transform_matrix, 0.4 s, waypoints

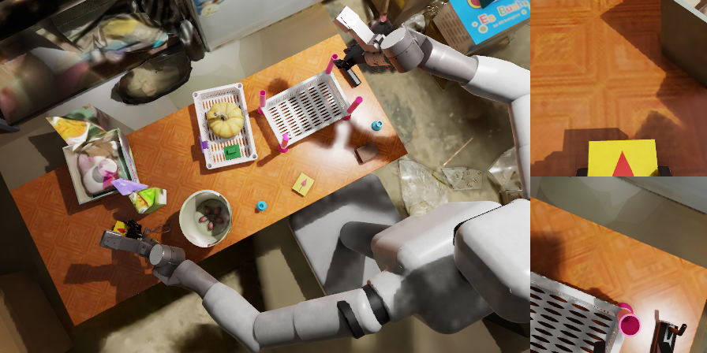R 578 -100 214, 44 17 -88, 37 -93 0, 39. L 432 762 40, 58 52 -63, 67 -74 1, 52. Camera 280 312 1258, 8 -4 -100, -46 -89 0
right matrix: 0.819 0.369 0.440 0.578 0.325 -0.930 0.174 -0.100 0.473 0.000 -0.881 0.214; gripper: 0.039
left matrix: 0.464 0.671 0.578 0.432 0.427 -0.741 0.518 0.762 0.776 0.007 -0.630 0.040; gripper: 0.052

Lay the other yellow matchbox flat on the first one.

right matrix: 0.818 0.369 0.441 0.578 0.325 -0.929 0.174 -0.100 0.474 0.001 -0.881 0.215; gripper: 0.038
left matrix: 0.396 0.481 0.782 0.392 0.193 -0.876 0.441 0.669 0.898 -0.023 -0.440 0.151; gripper: 0.011
